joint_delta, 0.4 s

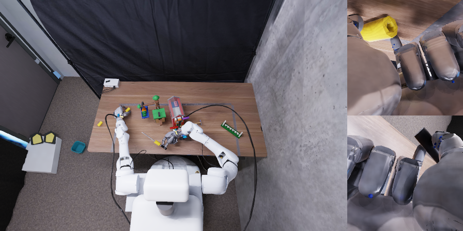R joints -29 -37 -51 -110 7 -37 57, 317 67 94, -83 39 -40, -52 -27 81, 14, tips -53 -151 231, -51 -173 231, -28 -145 135, -6 -146 132, 13 -153 122. L joints 40 13 -8 -60 52 7 -3, 690 418 13, 41 -28 -87, 57 82 0, 45, tips -74 140 219, -75 197 220, -37 152 123, -16 154 122, 3 162 113. Camera -103 -32 1455, 46 2 -89, 1 -100 -2

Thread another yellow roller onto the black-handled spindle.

R500500500500500500500486t500500500 L493499502511500497505455t506512497i506487498r500500500
